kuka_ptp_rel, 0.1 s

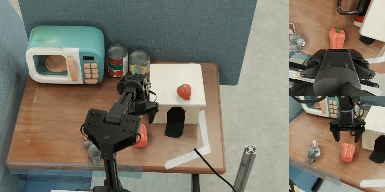R joints -8 -2 33 0 59 -28, 250 -34 101, -1 -1 -100, 34 -94 1, 45. Camera -504 -103 1129, 63 5 -77, 8 -100 0

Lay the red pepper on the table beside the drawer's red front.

PTP_REL {A1 0.03, A2 -0.02, A3 0.00, A4 0.00, A5 0.08, A6 0.02}
GRIP(46.6)
